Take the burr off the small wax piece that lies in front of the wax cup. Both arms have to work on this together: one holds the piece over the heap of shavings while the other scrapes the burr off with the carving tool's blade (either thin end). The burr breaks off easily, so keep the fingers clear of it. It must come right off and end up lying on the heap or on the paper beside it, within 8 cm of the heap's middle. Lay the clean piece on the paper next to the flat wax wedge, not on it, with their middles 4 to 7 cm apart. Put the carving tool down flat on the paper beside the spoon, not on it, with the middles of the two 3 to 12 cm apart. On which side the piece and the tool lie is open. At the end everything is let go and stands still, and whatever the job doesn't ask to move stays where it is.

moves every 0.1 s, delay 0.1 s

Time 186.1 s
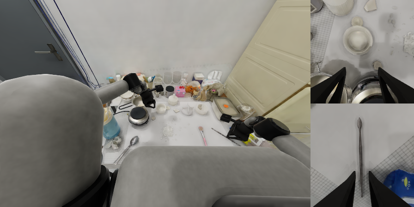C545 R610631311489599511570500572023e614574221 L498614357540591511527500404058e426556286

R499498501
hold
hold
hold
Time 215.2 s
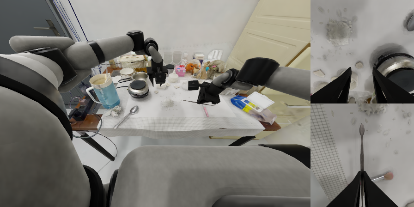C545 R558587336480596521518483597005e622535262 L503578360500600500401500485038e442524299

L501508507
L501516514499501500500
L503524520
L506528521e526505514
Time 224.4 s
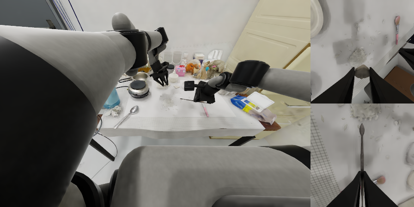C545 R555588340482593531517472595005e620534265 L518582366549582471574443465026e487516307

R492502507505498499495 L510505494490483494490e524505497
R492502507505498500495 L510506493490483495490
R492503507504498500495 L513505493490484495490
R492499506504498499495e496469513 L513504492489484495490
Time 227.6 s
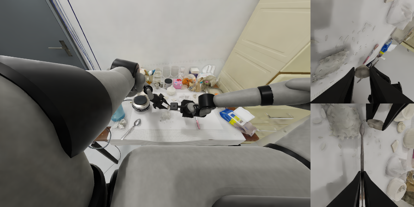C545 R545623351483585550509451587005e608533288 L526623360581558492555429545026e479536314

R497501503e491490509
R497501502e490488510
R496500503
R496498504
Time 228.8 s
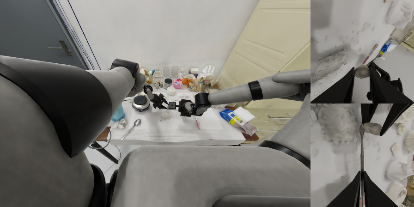C545 R544625355483585550509451587005e603530293 L526623360581558492555429545026e479536314

R503492504
R503492504
R503491504e498490500
R503491504e498489500
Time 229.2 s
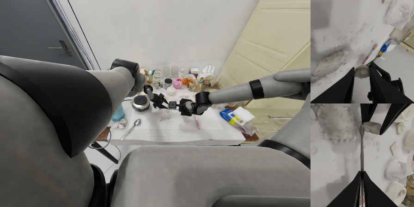C545 R544624355483585549509452587005e603529293 L526623361581558492555429544026e479536314

R502490504
R502490504 L499500498
R502490503 L499500498
R502490501 L499500498
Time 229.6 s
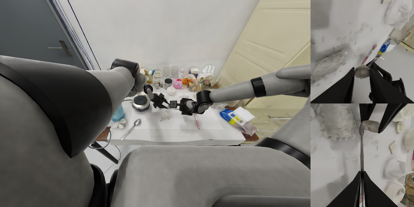C545 R545623355483586549508452587005e603526293 L526623361582557493554429544026e479536314

R502491500
R502491499
R501494498
R500497497 L500498501
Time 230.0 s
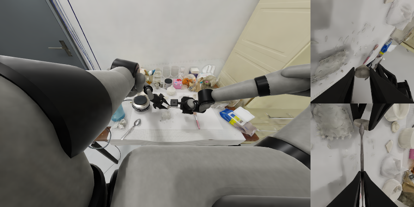C545 R546621356483585550509451587005e604525292 L526623360581558492555429545026e479536314

R501498498 L500498501
R501498498 L501497501
R500498498 L500498501
R500498498 L501498501
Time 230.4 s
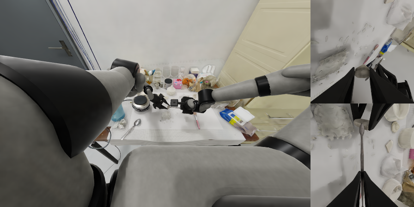C545 R546621356483585550509451587005e604525292 L526623360581558492555429545026e479536314

R500498498 L500498500
R501498499 L500498501
L500498501
L500498500
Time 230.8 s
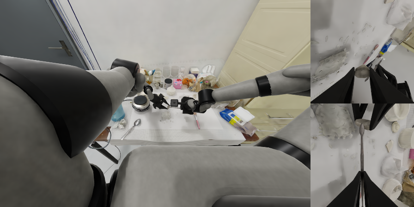C545 R546620355483585550509451587005e604525291 L526623360581558492555429545026e479536314

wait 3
R501498497499499499496 L501499502502503502490
R502497495497498499496 L503499504504505504490
R504496492495497499496 L505498507507508506490
R504494491495497499496 L507499508509509507490
R501494490495496499496 L507498510510510507490
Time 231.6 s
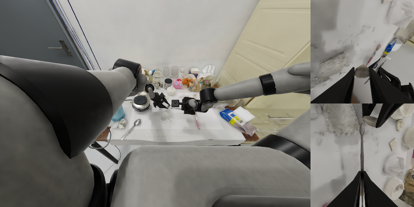C545 R548620353484588545507455589005e604522290 L526624361577563489562431536026e481536314

R500495489494496500496 L508497512511510508490
R498498488494496500496 L508496513511509508490
R496498489494496500495e496488501 L508496512511510507490
R494500488494495500495e494488502 L508496512511510507490
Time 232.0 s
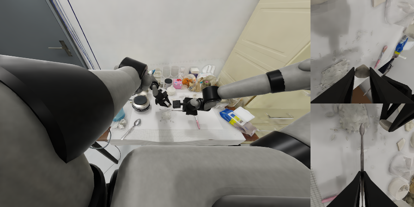C545 R548619348484591538503462593005e605519289 L528624364568572488573434520026e485536313

R494500487494495499495 L508497512511509507490
R494501485493496499495 L509497512511510507490
R495501485493496500495 L508497512511510507490
R494501485493496500495 L508498512511510507490
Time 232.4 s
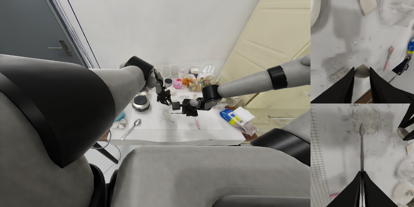C545 R547619343483594528497471596005e603515289 L530624368557582490582442498026e489535313

R494501485493496499495 L508500511510510507490
R494501486493496499495 L509500512511510506490
R494501486493496500495e501500499 L508502510511510506490
R493500486493496500495e502502499 L507503508510510507490
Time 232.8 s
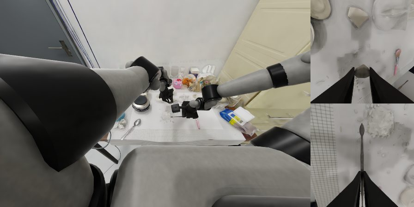C545 R546620337484597518493481598005e602514289 L532625373547588495586453478026e493535312

R495500486493496499495 L507501510510510507490
R497502485493496499495 L508501511510510507490
R496501486494496499495 L509502510510510506490
R495501485493496499495 L508505508510510507490
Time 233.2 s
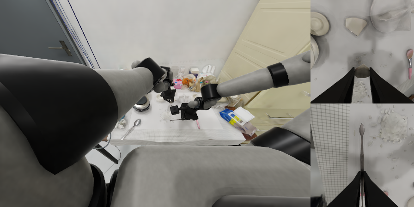C545 R544621333484598509489489599005e602514289 L533626376538593500586465463026e496535311

R494500486493495500495e500502501 L508505508510510507490
R495500491496497500495e503505499 L506502505506506504490
R497500496498498500495 L505503504506506504490
R499501494497499500495 L503504507508507506490
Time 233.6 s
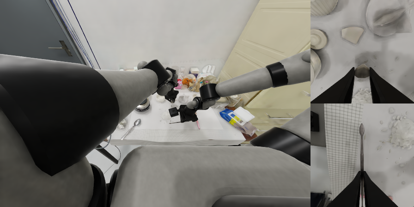C545 R542621328485599500484497599005e602514289 L535629379529595508583479448026e500536309

R499500496 L506502505506506504490
R499500498 L507501505506506503490
R499500498 L504502507508507504490
R499500498 L505502506507507505490e502506497
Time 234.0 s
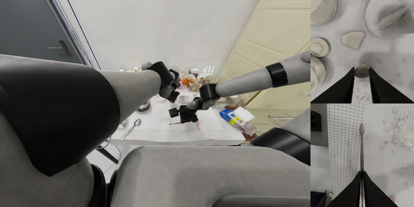C545 R543621327485599499484499599005e602514290 L536631381524596514579489440026e502537309

R498500498 L506501506506506504490e497509499
L505500505505504503490
Re503504499 L497503503503501503490
Re503504499 L499500503
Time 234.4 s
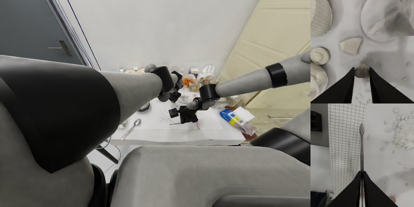C545 R542621326485599498484499599005e602514290 L538631382520596518575497434026e503538308

R501499501 L500498503
R502499502 L500498503
R502499502 L500498503
R501498501 L499498503
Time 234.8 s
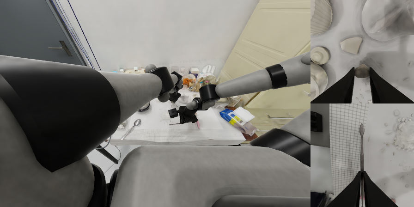C545 R542621326484599498483499599005e602515289 L537632382519596519575498434026e503539308

L499499502
hold
L501498501
hold
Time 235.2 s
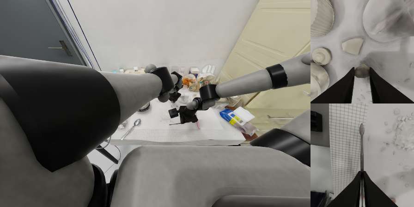C545 R542621326485599498483499599005e603515289 L537632383519596520575499434026e503539308

hold
L499503499
L498507499
L497509499
L496510498
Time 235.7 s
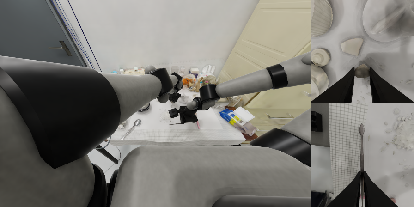C545 R542621326485599498483499599005e603515289 L537633383518596520574500433026e503540308

L497506499
L497504500
L499501501500500499514e492505502
L498500500500500500511e493504501
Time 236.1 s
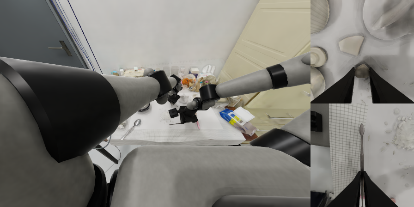C545 R542621326485599498483499599005e603515289 L537636382519596520574499433028e501542308

L497500499499500500507
L498499499
hold
L500500498
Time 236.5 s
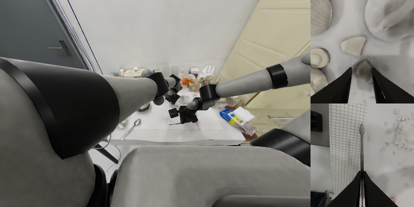C545 R542621326485599498483499599005e603515289 L536636383519596521574500433036e500543309

L500489499
L500479499
L501460505
L511447508503501499500
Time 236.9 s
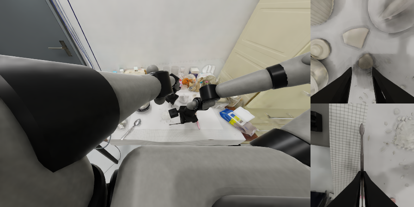C545 R542621326485599498483499599005e603515289 L533633381518597518576498435036e504538306

L517443507503502499500
L515447504
L506455504
L502461505
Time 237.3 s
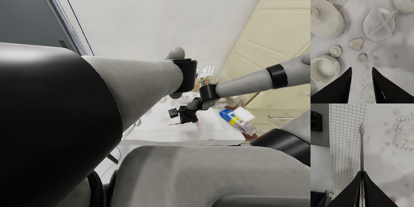C545 R542621326485599498483499599005e603515289 L537613384519596520575499433036e514527300

L501478503
L501491501
L501498499
L502499499
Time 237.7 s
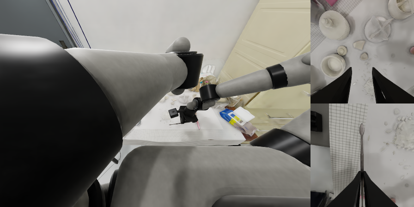C545 R542621326485599498483499599005e603515289 L537605385518596521575500433036e515524299

L502499500
L503499499
hold
hold
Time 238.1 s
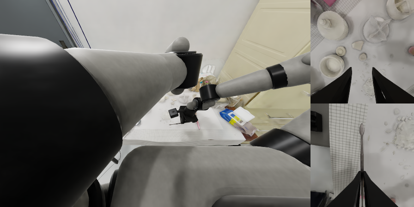C545 R542621326485599498483499599005e603515289 L537605385519596520574499433036e514524299

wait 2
B500502506
B501503511
B502504516
B503505518
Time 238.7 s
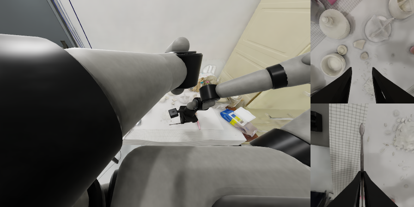C545 R542621326485599498483499599005e603515289 L537605385519596520575499433036e514524299

B504505519
B505505519
B505505519
B505505519
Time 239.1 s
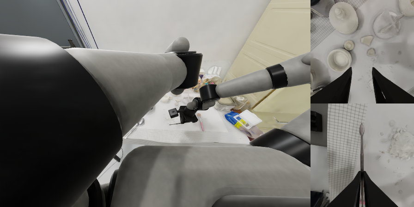C545 R542621326485599498483499599005e603515289 L537605385519596520575499433036e514524299

B504505519
B504504519
B504504519
B505504518
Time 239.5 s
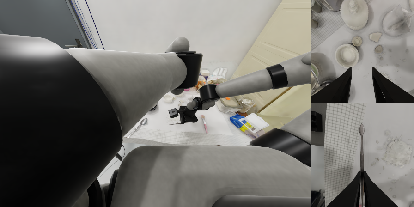C545 R542621326485599498483499599005e603515289 L537605385519596520575500433036e514524299

B505505519
B505505518
B505505519
B504505519
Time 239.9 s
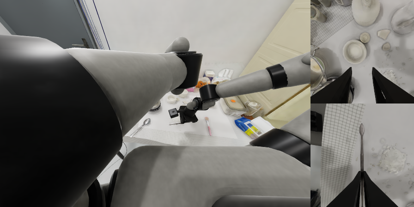C545 R542621326485599498483499599005e603515289 L537605385519596520575500433036e514524299

B504505519
B504504519
B505504518
B505504518
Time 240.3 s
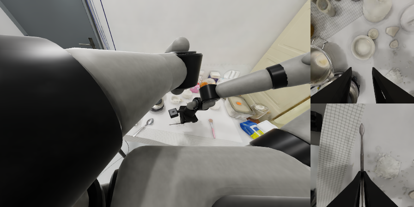C545 R542621326485599498483499599005e603515289 L537605385519596520575500433036e514524299

B505505518
B505505519
B504505519
B504505519
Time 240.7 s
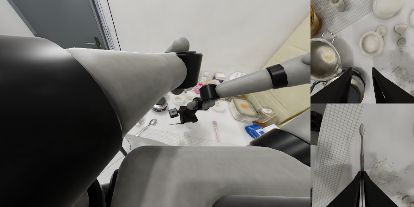C545 R542621326485599498483499599005e603515289 L537605385519596520575500433036e514524299

B504504519
B505504519
B505504519
B505505519
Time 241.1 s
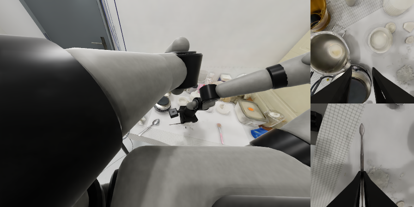C545 R542621326485599498483499599005e603515289 L537605385519596520575500433036e514524299

B505505519
B505505518
B505504518
B504504518
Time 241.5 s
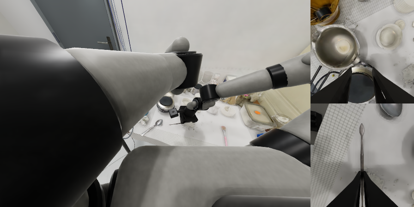C545 R542621326485599498483499599005e603515289 L537605385519596520575500433036e514524299

B504504519
B504505519
B505505519
B505505519
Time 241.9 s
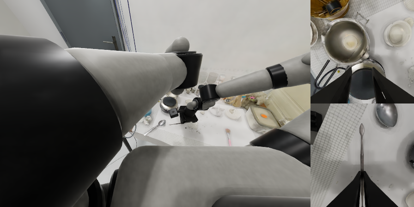C545 R542621326485599498483499599005e603515289 L537605385519596520575500433036e514524299

B505504519
B505504519
B505504518
B505505518
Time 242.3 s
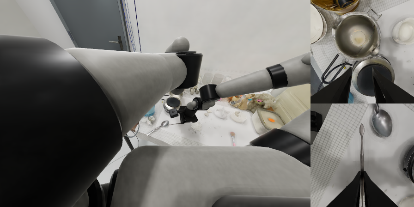C545 R542621326485599498483499599005e603515289 L537605385519596520575500433036e514524299

B505505519
B505505519
B504504519
B504504519
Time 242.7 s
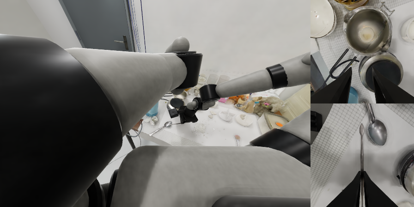C545 R542621326485599498483499599005e603515289 L537605385519596520575500433036e515524299

B503503513
B503502507
hold
hold
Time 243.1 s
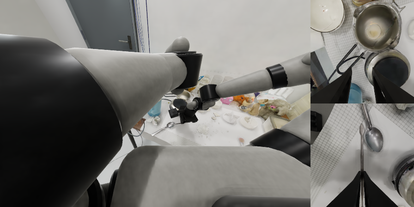C545 R542621326485599498483499599005e603515289 L537605385519596520575500433036e514524299

hold
hold
R500510497500503500495
R500520493500506499495
R500527489499508499495
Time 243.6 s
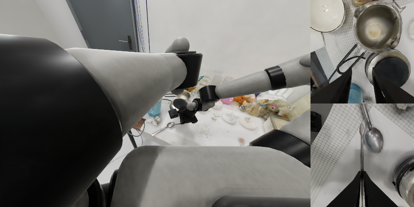C545 R542624325485599499485499599005e603517290 L537605385519596520575500433036e514524299

R499526490499508500495
R500519495500506500495
R500513498
R500508502e493499507
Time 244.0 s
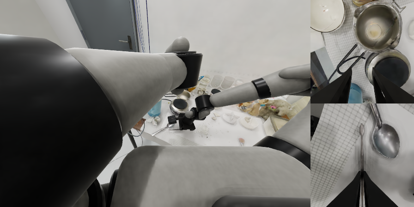C545 R542633322485599499494500600005e602524293 L537605385519596520575500433036e514524299

R500507502e492498507
R500505500
R499503502
R499502502500501501517
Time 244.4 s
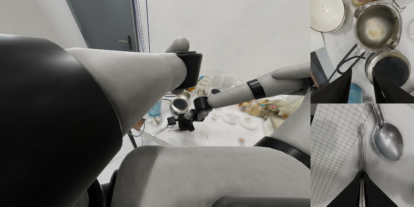C545 R542635322486599500493499600005e601525295 L537605385519596520575500433036e514524299

R499501501500500501517
R500499502500500500514
hold
R500499502
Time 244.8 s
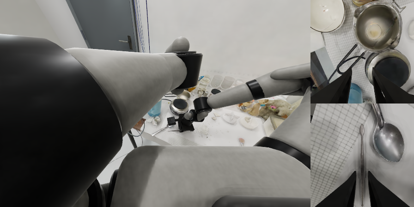C545 R542636322485599500494500600021e600525295 L537605385519596520575500433036e514524299

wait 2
R501479500
R502460499
R509450495
R517451493
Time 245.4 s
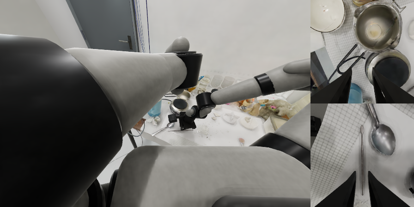C545 R543627322485599499494500600021e603522290 L537605385519596520575500433036e514524299

R512471495e551576441
R513493492498507502500e529554461
R508506490496505501500
R501501497
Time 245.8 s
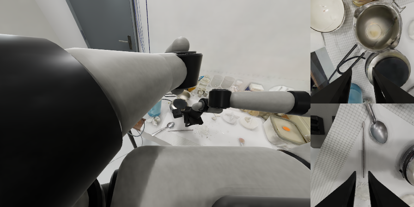C545 R546617321485599500494499600021e617538274 L537605385519596520575500433036e514524299

hold
hold
hold
hold
